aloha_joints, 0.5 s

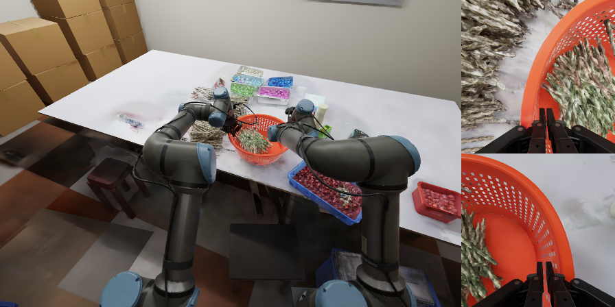R joints -80 -129 -80 -39 88 10, 822 -300 807, 41 2 -91, -1 -100 -3, 8. L joints -98 -140 -53 -66 79 -10, 826 10 807, 18 -23 -96, 0 -97 23, 6. Camera -109 -2 1603, 70 2 -72, 4 -100 0
[-1.702, -2.447, -0.930, -1.147, 1.376, -0.172, 0.06, -1.390, -2.248, -1.389, -0.676, 1.541, 0.181, 0.09]

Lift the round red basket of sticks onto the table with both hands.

[-1.701, -2.442, -0.933, -1.149, 1.375, -0.171, 0.67, -1.392, -2.240, -1.396, -0.675, 1.545, 0.181, 0.68]
